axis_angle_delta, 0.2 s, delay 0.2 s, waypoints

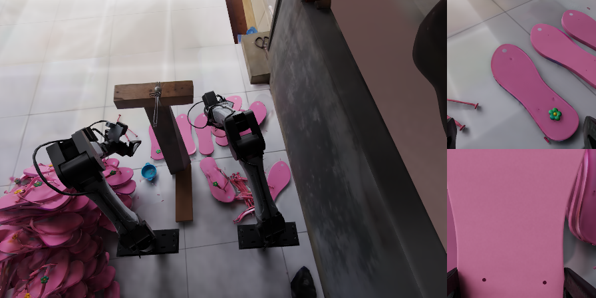R 517 -77 124, 39 -14 -91, -40 -92 -3, 70. L 435 330 175, 69 -44 -57, -53 -85 1, 95. Camera -112 -48 1089, 46 -3 -89, -6 -100 0

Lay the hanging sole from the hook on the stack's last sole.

right position: 1.1 -0.6 -3.5; rotation: 0.07 0.99 -0.13 4.1; gripper: 4.0
left position: 0.0 0.0 0.0; rotation: -0.75 0.24 0.62 0.3; gripper: 9.6
